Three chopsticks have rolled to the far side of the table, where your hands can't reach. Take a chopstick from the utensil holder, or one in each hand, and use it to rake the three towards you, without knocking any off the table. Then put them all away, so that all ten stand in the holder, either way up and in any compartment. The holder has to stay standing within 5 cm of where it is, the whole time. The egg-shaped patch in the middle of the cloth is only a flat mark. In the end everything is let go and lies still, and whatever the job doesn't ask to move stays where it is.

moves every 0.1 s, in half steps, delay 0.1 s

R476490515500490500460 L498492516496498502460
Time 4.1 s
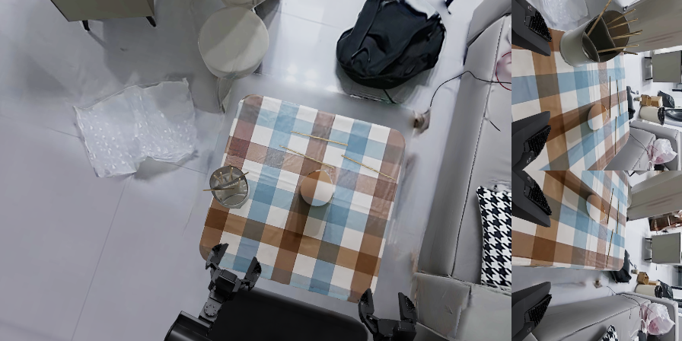C581 R598840220509558581599502487083e584753098 L494843248535559573590499457082e441754140

R450478530499482503460 L496484532494496502460
R458478529501486502460e544502507 L496480532499496503460e473506527
R458476529503486501460e552504510 L496482532497498503460e465504535
R446478532500478500474 L501484532493500503472
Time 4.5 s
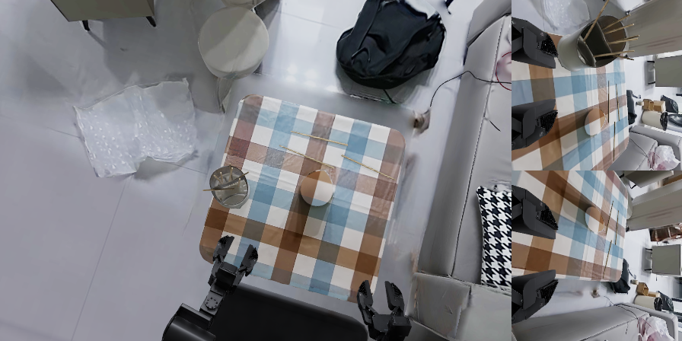C581 R590837224501559581600502498040e589754099 L493841253532563571591499459039e439755143

R437470541501476502485 L499474544494496502483
R462478528501486502493 L498482529499496503492
R461478526501486502500 L498482529499498503500e488510527
R446478530499480503500 L495484535493496503500e485514537
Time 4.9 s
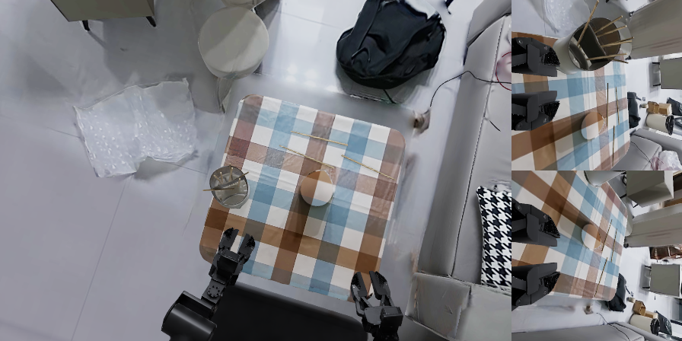C581 R582834230491559580600503509027e594756102 L493838258530566569592499461022e438757147

R437468541501478502500 L498474546495496504500
R462478528503486501500 L499480533
R461478526503486501500 L498482529496498502500
R449478529498482501500 L495484533493496503500
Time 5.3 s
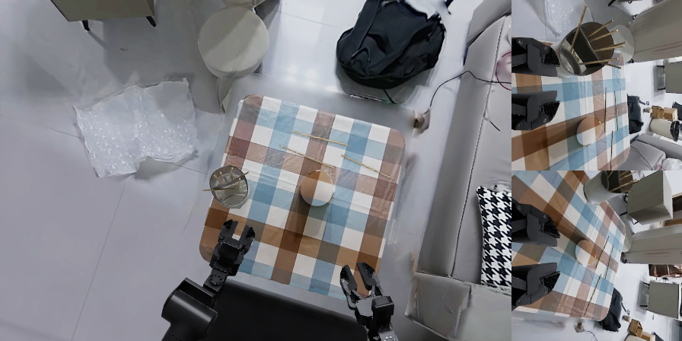C581 R572830235480559578598504521026e597759107 L492835264527569567593500463022e437760153

R437468541501478502500 L495472548497496503500
R460476528503486501500 L498480531
R461480526501486502500 L498480531497496503500
R449480529499480503500 L497482534493494503500
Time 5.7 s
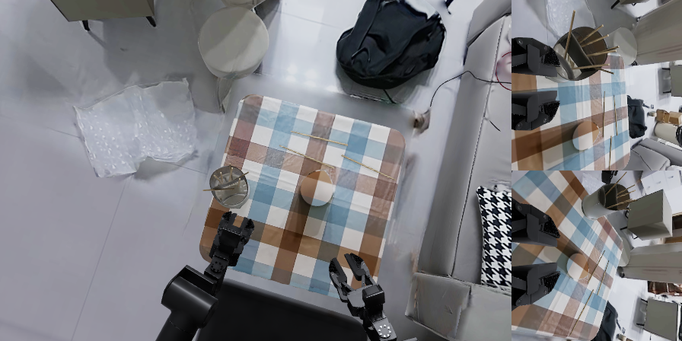C581 R562826241471560575594506532026e600763114 L491832270523573565594501465022e438764159

R441468541501478502500 L499472548496496502500e509522555
R461478526500486500500 L497480534e498510540
R459476526503486501500 L494482531497498503500
R447476529501480502500 L495484533493496505500
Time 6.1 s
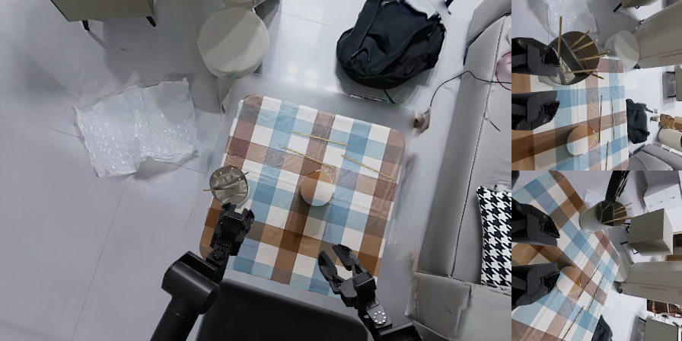C581 R553822246461560570590507544026e602768124 L491828276521576562594501467022e440767167

R441472539501478502500 L497474547495494504500
R463482525501486502500 L498482531
R462482523501486502500 L498482531498496501500e507508541
R454484524498484501500 L496486530494496502500e506508550
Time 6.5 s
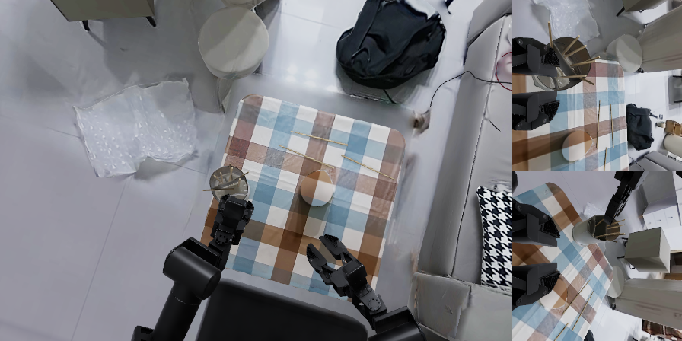C581 R544817252452559565583508555026e603771134 L490825282517578560595503470022e445771176

R452478530501484502500 L496480537496496502500
R462484523500486500500 L496482530496498502500
R478492514498490501500 L500488520
R480490513500492500500 L499490518501498502500
